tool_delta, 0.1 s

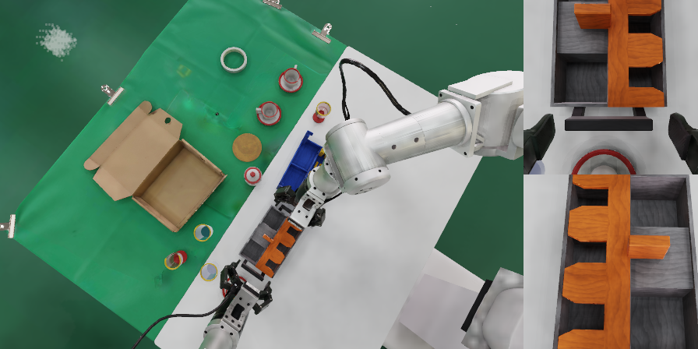R 96 807 4, -18 94 -28, -83 1 56, 100. L -22 809 -166, 24 91 34, 83 -1 -56, 99. Camera 886, 0 99 15, 100 0 0

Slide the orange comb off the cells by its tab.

R507503472499500500499 L517496478501501500499
